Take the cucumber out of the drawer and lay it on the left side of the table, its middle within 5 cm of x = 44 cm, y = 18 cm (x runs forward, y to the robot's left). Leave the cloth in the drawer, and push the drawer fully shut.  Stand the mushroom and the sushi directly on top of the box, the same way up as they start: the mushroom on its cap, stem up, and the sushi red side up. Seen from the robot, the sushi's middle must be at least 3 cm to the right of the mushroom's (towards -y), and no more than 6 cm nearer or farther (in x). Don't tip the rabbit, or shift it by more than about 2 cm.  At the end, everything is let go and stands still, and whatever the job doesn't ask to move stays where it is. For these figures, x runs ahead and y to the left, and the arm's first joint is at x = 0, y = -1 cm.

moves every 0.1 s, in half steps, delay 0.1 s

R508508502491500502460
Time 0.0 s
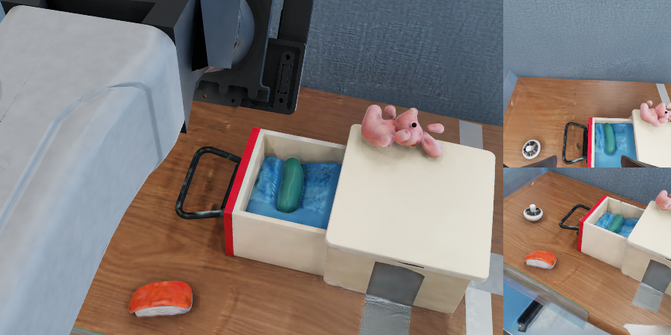C553 R497596342515568572598501478066

R516518502483500504460
R526542502463498508475
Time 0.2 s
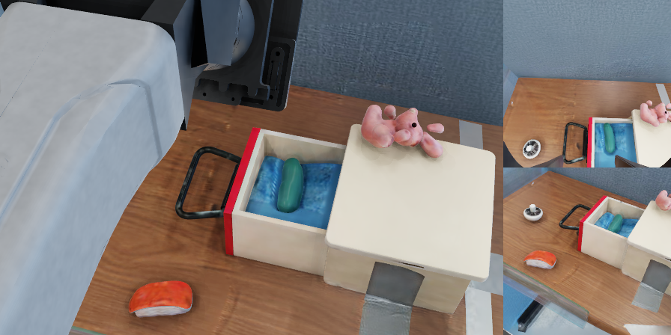C553 R497595342515569571598501478038

R535570500448494511500
R538586503440490513507
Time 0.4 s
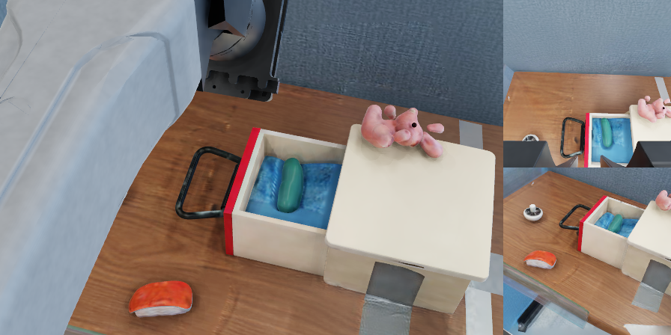C553 R500600342513579560597501477036

R538586503437488514500
R536574502444488512500
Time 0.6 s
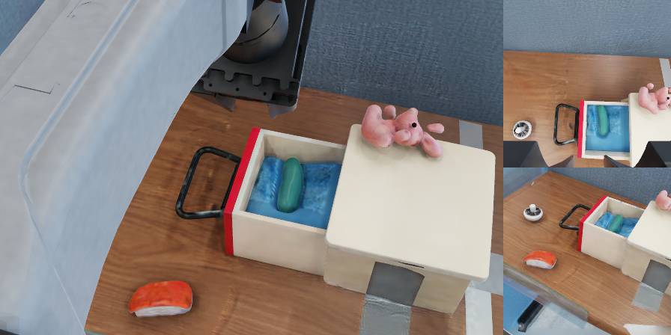C553 R502606341509589544598501479033

R534564504453488510500
R524550502466490506500
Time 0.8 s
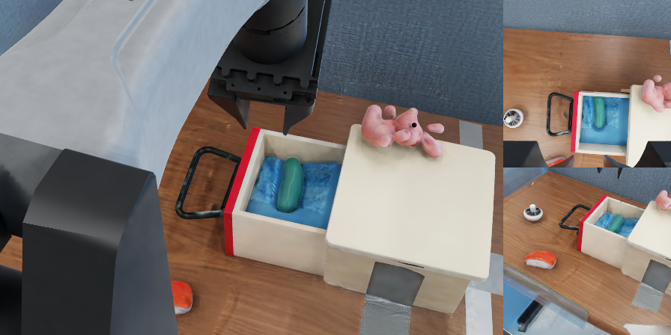C553 R505611341505595531598501481033

R520540501474492504500
R513526495483496502500
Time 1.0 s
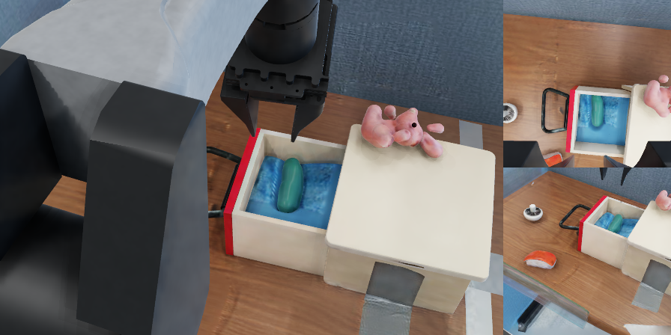C553 R506613341503597525599501483033

R512520494489498502500
R508516494491498502500
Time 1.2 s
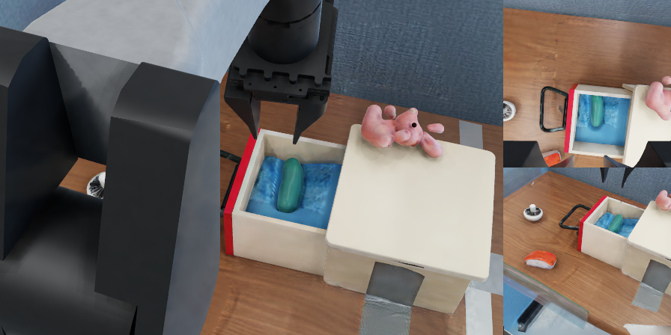C553 R506614341503597524599501484033

R508516494491498502500
R508518494491500502500
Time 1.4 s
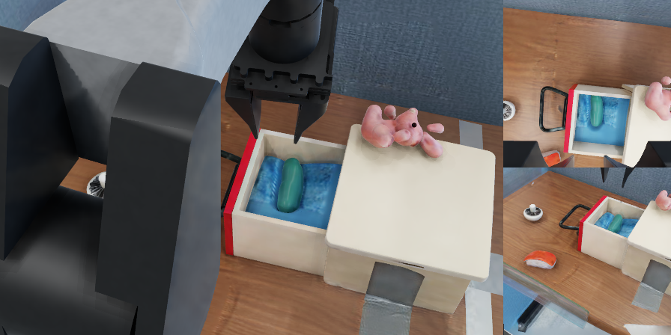C553 R506613341503597524599501484033

R506520491491500502500
R504518493491500502500
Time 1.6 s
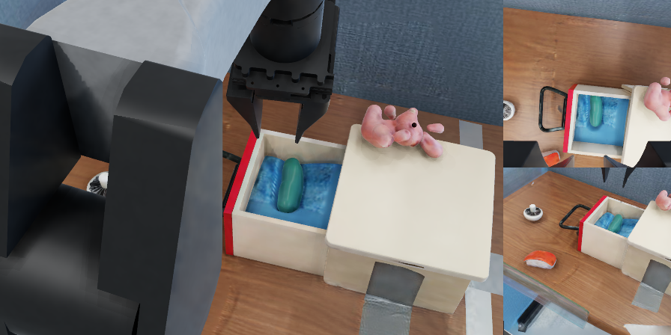C553 R507614341503597523599501484033

R501510494
R501506496
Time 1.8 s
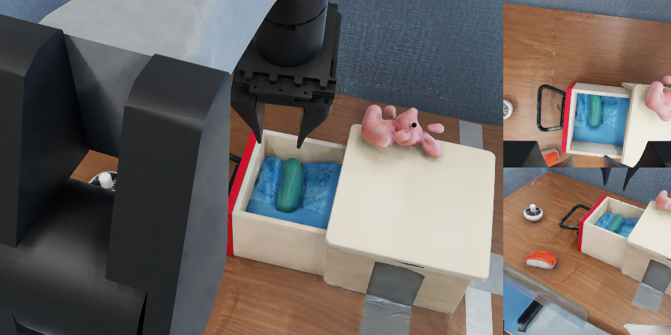C553 R507616340502598520599502484033

hold
hold
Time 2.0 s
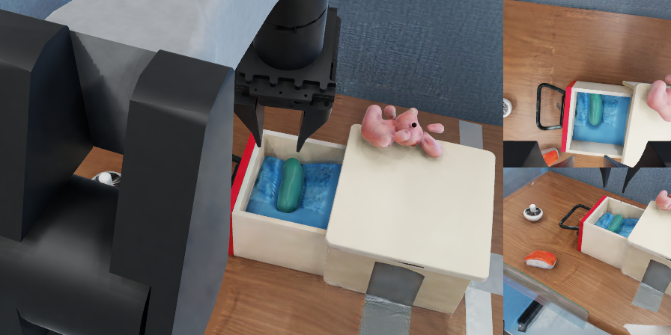C553 R507616340502598520599501484033

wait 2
R504528501
R507554504498502501500
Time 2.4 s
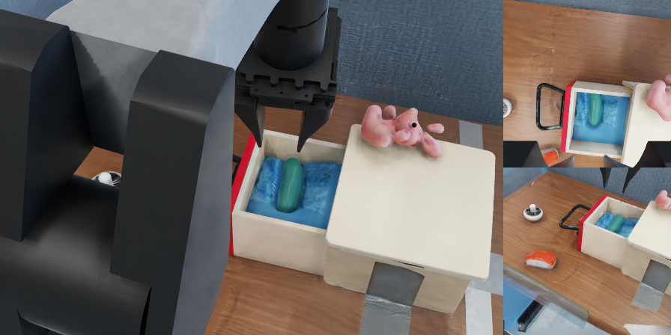C553 R508616341502598521599501484033

R511588505494502501500
R512608501491502504500
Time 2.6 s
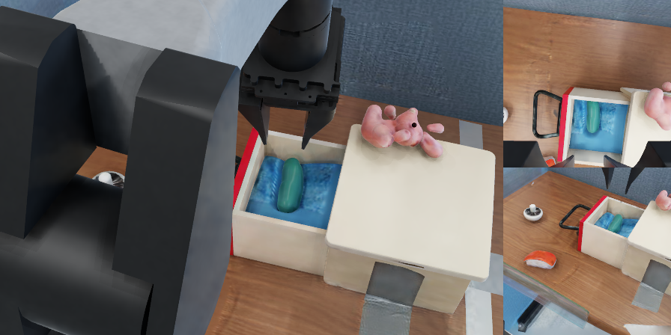C553 R509620343503597523599501484033

R509612498489502504500
R504606493491502504500
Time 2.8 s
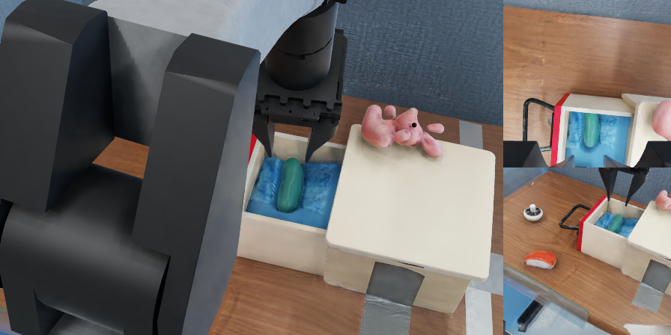C553 R511629345503597522599501483033

R498586489493500503500
R495572487493500503500
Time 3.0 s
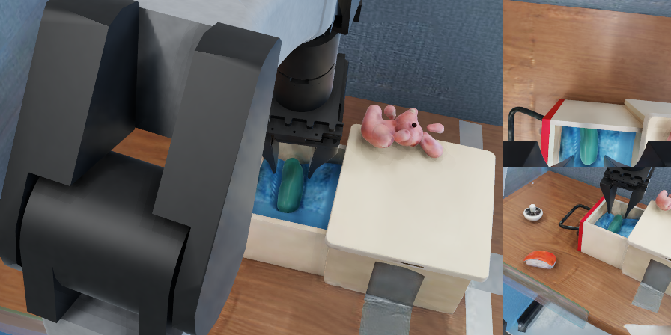C553 R511636346503597522598501483033

R495556487493500503500
R495548487493500503500
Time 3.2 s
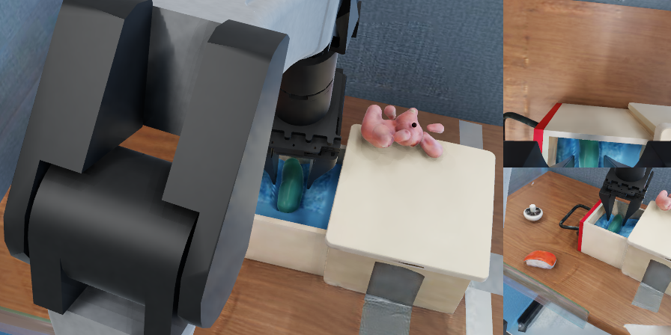C553 R511640346503598522599501483033

R493546484493500503494
R493544484493500503494
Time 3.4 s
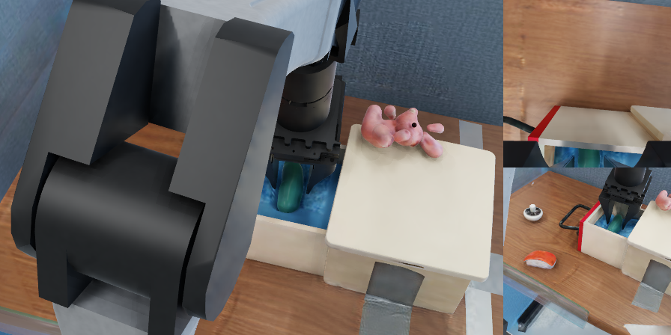C553 R512642346503597522599501483029

R494538482493500503486
R492532482491500502489
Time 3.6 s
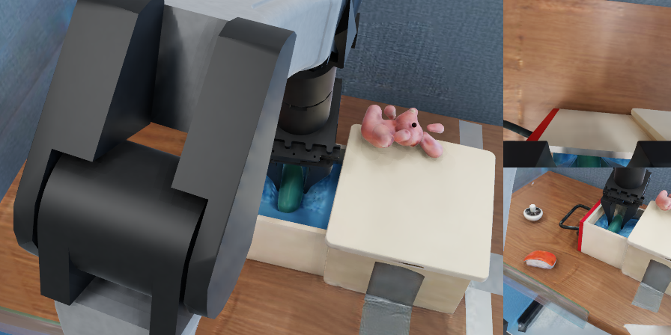C553 R512643346503597523599501483024

R492530480491500504492
R492530480491500504493
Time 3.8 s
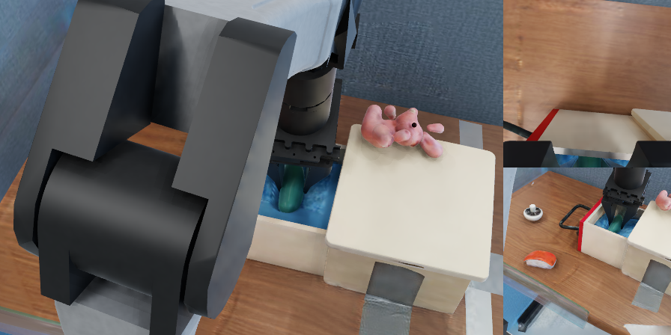C553 R512643346503597523599501483022

R492530480491500502493
R492530480491500502493
R494494488496500501490
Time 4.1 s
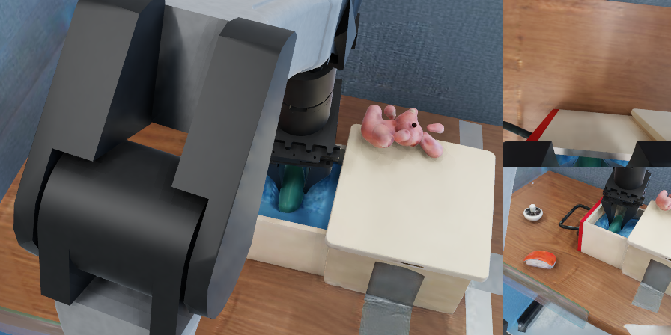C553 R512643346503597523599501483022

R499458498502500500490
R499442498
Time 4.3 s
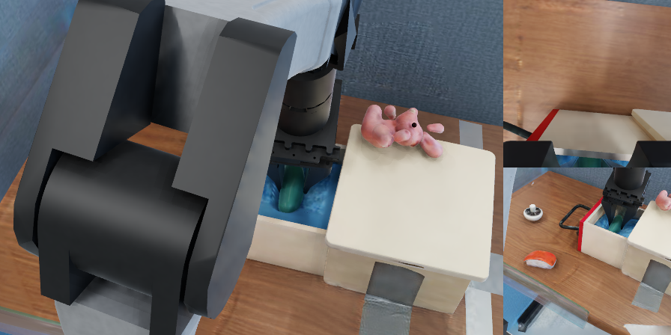C553 R511643346503598522599501483022

R501430504504500499504
R501406513507500497500
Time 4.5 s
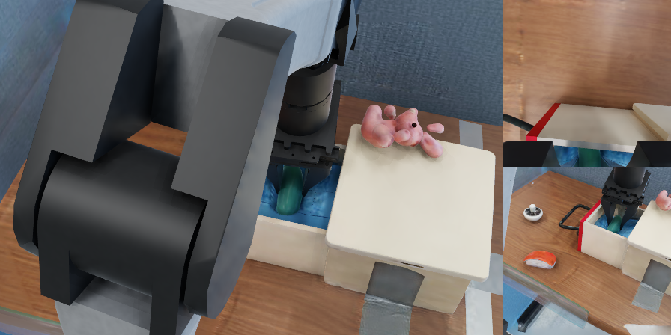C553 R510640343500599516598502483022

R499388520509498496500
R487394538514500493490
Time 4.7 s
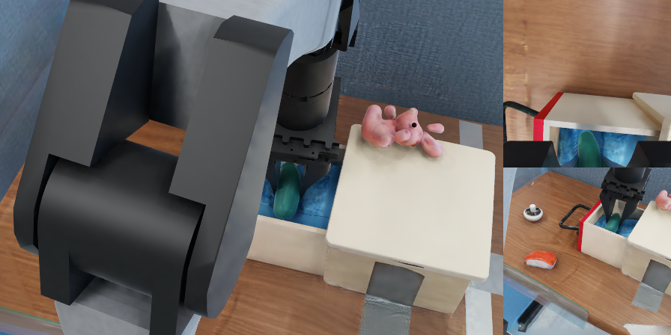C553 R510635342500599514598503483022

R468414548514500493490
R459438542512500494504
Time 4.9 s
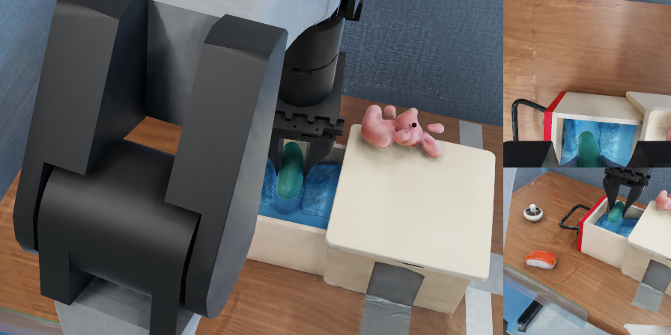C553 R510629345501599516599502483022

R456456541511502496500
R473470529509504498500
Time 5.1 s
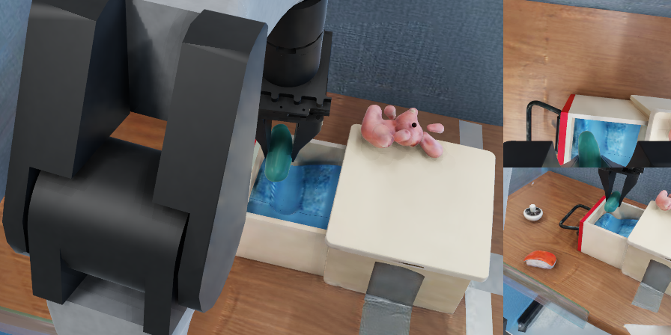C553 R506627347501598518599502485022

R487474520507506497490
R494476515505504497490
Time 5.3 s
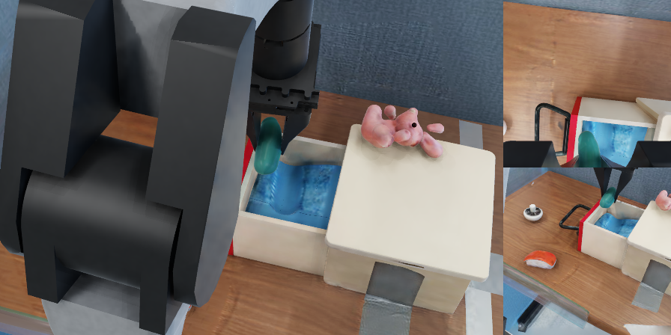C553 R505627348501598518599502484022

R494474515507504496504
R494476515507502496500
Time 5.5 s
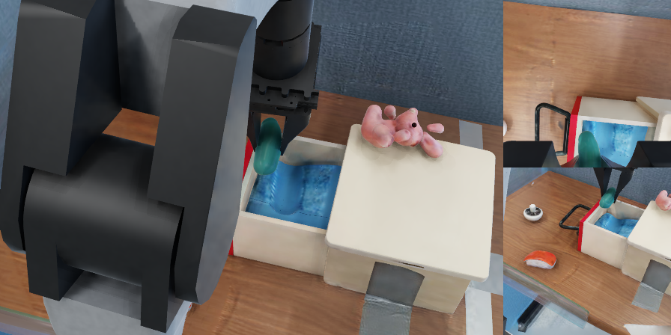C553 R505627348501599517599502483022

R494474515507502496500
R495476513507502497490
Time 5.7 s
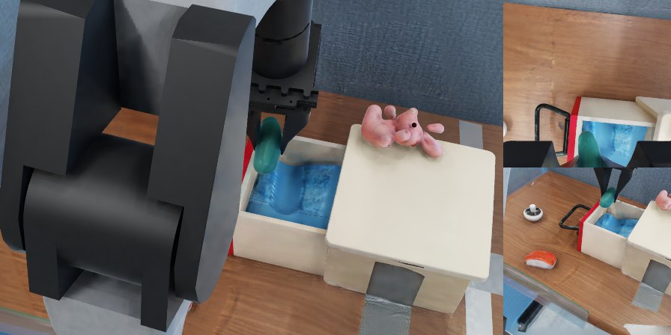C553 R505626349502598518598501483022

R496482507
R498490501502500499504
